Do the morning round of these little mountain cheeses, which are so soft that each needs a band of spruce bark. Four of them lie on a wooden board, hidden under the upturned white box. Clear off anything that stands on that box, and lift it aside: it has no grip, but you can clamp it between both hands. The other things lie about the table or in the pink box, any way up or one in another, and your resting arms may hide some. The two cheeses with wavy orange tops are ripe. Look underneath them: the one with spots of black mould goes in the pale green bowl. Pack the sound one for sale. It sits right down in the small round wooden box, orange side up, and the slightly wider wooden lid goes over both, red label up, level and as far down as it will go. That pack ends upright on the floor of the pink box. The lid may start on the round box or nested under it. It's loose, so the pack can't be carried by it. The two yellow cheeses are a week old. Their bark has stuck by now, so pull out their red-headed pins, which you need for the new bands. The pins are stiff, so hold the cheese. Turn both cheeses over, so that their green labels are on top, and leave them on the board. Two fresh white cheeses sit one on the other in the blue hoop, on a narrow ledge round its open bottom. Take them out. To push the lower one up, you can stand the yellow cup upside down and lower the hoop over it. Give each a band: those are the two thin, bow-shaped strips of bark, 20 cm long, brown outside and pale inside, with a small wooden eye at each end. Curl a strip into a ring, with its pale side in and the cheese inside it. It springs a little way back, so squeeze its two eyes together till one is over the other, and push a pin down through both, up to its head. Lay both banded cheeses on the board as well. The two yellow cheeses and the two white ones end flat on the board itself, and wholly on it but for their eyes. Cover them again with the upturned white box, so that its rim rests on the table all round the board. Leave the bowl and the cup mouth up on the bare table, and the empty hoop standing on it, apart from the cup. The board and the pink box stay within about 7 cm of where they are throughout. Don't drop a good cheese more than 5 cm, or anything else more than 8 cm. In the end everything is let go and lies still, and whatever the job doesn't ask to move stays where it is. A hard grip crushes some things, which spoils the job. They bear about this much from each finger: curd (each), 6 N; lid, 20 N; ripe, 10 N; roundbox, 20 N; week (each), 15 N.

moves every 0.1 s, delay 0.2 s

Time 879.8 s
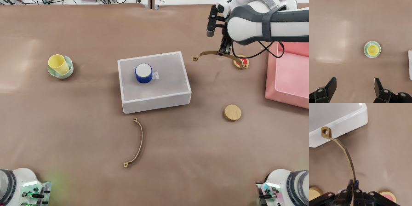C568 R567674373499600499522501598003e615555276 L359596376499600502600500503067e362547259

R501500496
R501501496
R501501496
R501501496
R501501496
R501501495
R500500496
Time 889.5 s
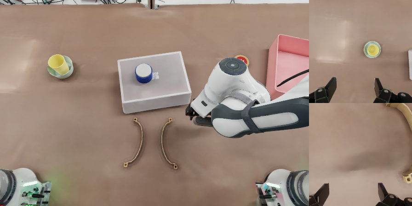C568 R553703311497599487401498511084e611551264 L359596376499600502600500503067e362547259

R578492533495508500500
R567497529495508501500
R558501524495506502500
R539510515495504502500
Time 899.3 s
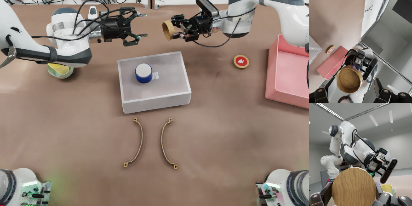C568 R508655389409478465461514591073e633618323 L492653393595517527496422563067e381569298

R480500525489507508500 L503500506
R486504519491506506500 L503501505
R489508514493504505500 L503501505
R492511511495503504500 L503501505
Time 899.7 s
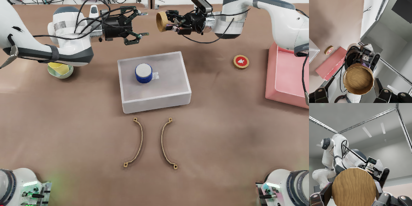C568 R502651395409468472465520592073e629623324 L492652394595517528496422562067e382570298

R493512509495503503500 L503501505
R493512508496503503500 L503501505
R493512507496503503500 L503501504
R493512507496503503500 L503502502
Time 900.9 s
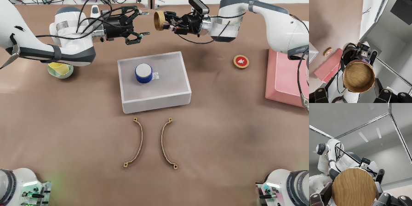C568 R500653397410464477467524591073e626627324 L493653395594517530495422562067e382570299

R501498501
hold
hold
hold
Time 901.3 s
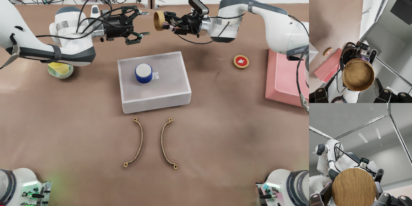C568 R500653398410464477467524591073e626628324 L493653395594517530495422562067e382570299

hold
L505499502500500501517
L510499504500501503517
L517500505500501504517
L522501505500502505505
L521503504499503504500
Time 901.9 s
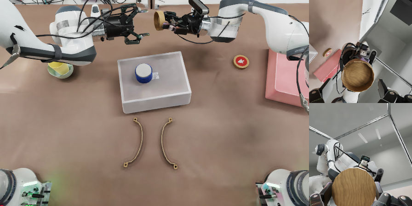C568 R500653398410463478468524592073e626628324 L494652396594518530495421561081e383571299

L519505504499503503500
L515506504498502502500
L513506504498502501500
L512505503498502501500
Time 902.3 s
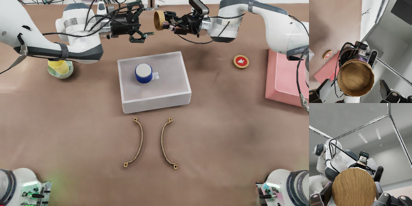C568 R500653398410463478468523592073e626628324 L499652397593520530498420560084e385573300

L510504502498502501500
L510504501498502501500
L510503501498502501500
R500501498 L509503501498502501500
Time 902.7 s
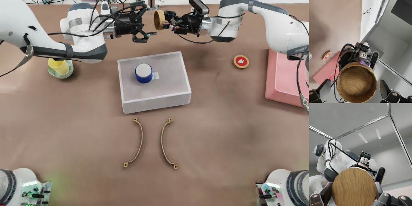C568 R500653398410464478468523592073e626628324 L502653399593520531498420560084e387575301

R500502498 L507502500498502501500
R500502498 L505502500498502501500
R500502499 L503502499498502501500
R500502499 L503502499498502501500
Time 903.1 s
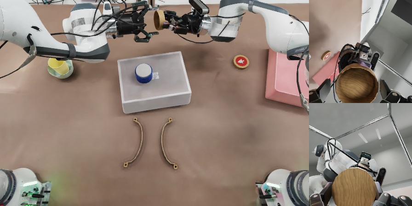C568 R500653398410464477468523592073e626627324 L504653399593520531498420560084e388576302

R500502499 L502502498498502501500
R500502499 L502501498498502501500
R500502499 L502501498498502501500
L502501498498502501500
L502501498498502501500
L502501498498502501500
L502501498498502501500
L502501499
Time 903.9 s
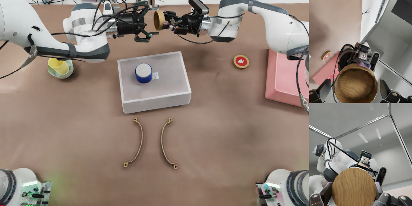C568 R500653398410464477468523592073e626628324 L504654399593520530498420560084e388576302

L501501500
hold
hold
hold
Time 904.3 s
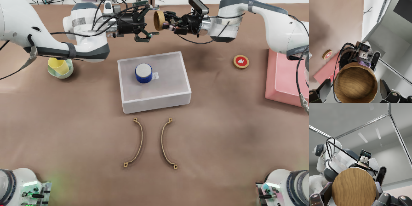C568 R500653398410464477468523592073e626628324 L504653399593521529499421561084e388576302

hold
hold
hold
hold
L500501500500500500488
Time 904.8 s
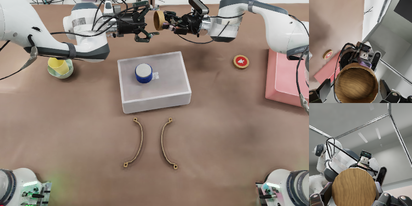C568 R500653398410464477468523592073e626627324 L505654399593521528499421562084e388576302

L500500500500500500488
L500500500500500500488
hold
hold
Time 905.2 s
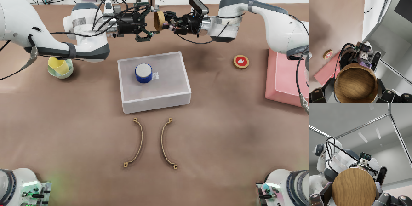C568 R500653398410464477468523592073e626627324 L505654399593521528499421562073e388576302

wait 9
R500499500500499500511
R500499499500499500511
R500499500500499500511
hold
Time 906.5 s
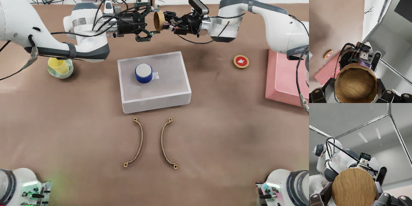C568 R500653398410464477468523592078e626627324 L505654399593522528500421562073e388576302

hold
hold
hold
hold
hold
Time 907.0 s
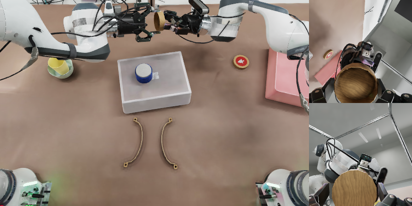C568 R500652398410464477467523592084e626627324 L505654399593522528500421562073e389576302

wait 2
R506503502 L494498499
R511504504 L490497497
R523507505500502496500 L485498485501502503500
R534509507499504493500 L482500472502505505500
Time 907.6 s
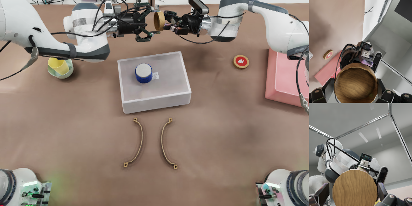C568 R500653397410464477467524591084e626627324 L505654399593522528500421562073e388576302

R545513499497506484500 L490506454506512513500
R551517488495509476500 L499510441509518519500
R548517478493511468500 L512516430511522524500
R544517469492512461500 L522521423511523528500
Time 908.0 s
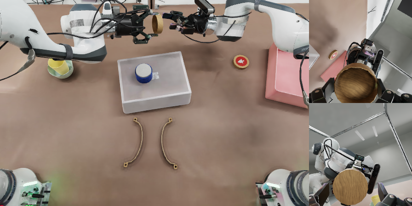C568 R508656401407469481472527592084e632623323 L503656394593527524508419559073e388574300

R541519463492513457500 L530525419511523528500
R539521459492514455500 L532527418511522528500
R542524457492514454500 L531529420511522527500
R546525456491515454500 L529530423512521526500
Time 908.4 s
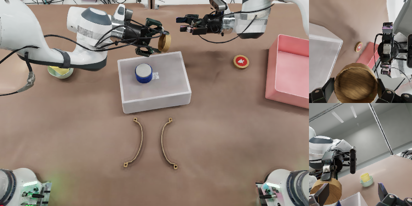C568 R520660398400499494494540591084e643600316 L511662374587548506541420543073e392571294

R550525457492515455500 L527530425512521526500
R552523458492515456500 L527530427512521526500
R554522459493515457482 L527531428512521526500
R553521460493514456482 L528531431512520525500
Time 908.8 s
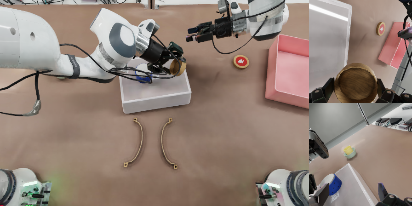C568 R530667389409541506526546585084e638574301 L524670350572570494569431520073e401570287

R551519462494514456482 L531534433512521525500
R549517463494514457500 L534536435512522525500
R546515465495513460500 L533544442512523527500
R545514466496513462500 L532550449512524528500
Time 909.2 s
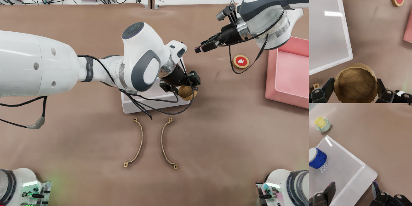C568 R545675379435576510555537575066e626559285 L533678327549587491587450495073e412572277

R540512471497511467500 L527558462512523527500
R535511474497509471500 L524563473512521525500
R527508479497507478500 L518563487510518522500
R521505483498505482500 L513560497509516519500
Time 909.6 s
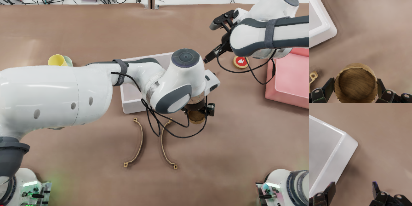C568 R558681370470595511576516563066e619554274 L541691308522597493592477468073e424582270

R516503487498503486500 L508550505507512514500
R513501488499501488500 L505541509506509511500
R507499491499499492500 L502531510504505507500
R503497494500498495500 L500525509503503505500
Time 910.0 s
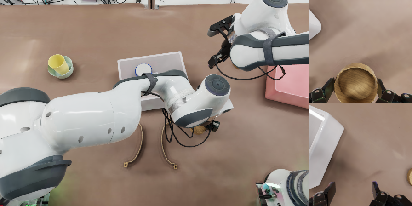C568 R565684366488599509582505557066e617553273 L544708303504600498588496452073e435599267

R500496496501498497500 L499519508502502503500
R499495497501498497500 L497515506502502503500
R499495497501498497500 L496509505502502503500
R499495497501497497500 L496505505502502503500
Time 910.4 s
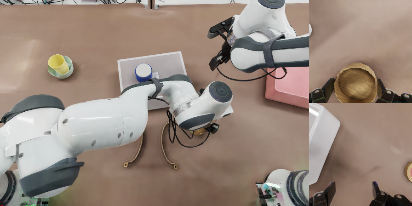C568 R566684364492599508583503556066e617553272 L545715304501600500587499451073e438608267

R499496497501497497500 L496503505502502502500
R499496497501497498500 L496502505501502502500
R498496497501497498500 L496503504501502502500
R498496497501497498500 L495503504501502502500
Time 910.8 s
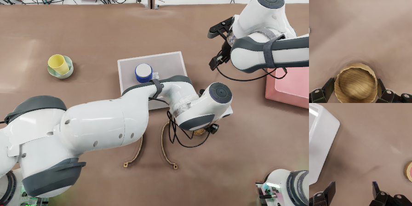C568 R567684364492599508583502556066e617553272 L546717304501600501587500450073e438609268

R498496497501497498500 L495503504501502502500
R498496497501497498500 L495503504501502502500
R498496497501497498500 L495503504501502502500
R498496497501497498500 L495503504501502502500
R499497497 L496503504501502502500
R500498498 L496502503
R502499499 L498501501
R502501499
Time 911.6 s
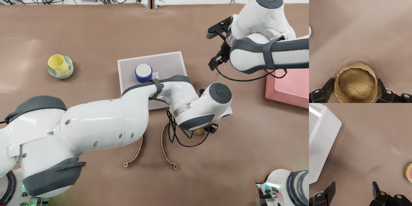C568 R566683364493599508582501558066e617553271 L545717305500600501586501450073e438609268

R502501499
R502501499
R502501499
R502501499
R501501499
hold
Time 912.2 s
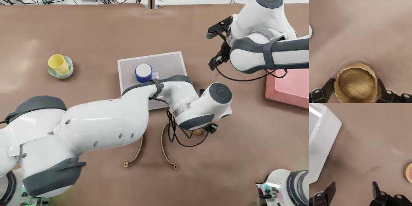C568 R566683364493599509582501558066e617553271 L544717305499600502586501449073e438610268

hold
hold
L500500501500500500511
L500500500500500500511
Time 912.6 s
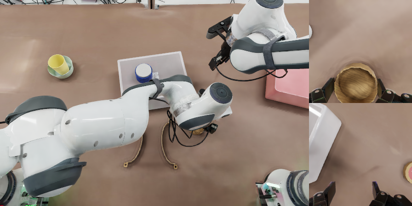C568 R566683364494599509582500558066e617553271 L544717305499600502586502449073e438610268

L500500500500500500511
hold
hold
hold
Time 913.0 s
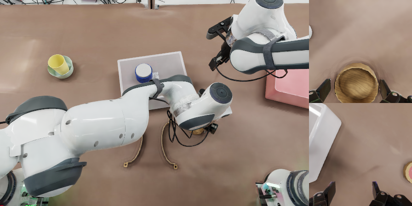C568 R566683364494599508582500558066e617553271 L544717306499600502586502449084e438610268

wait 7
L500495500
L500489500
L498476500
L496463500499499501500
L479451504498498501500
L462444508497497502500
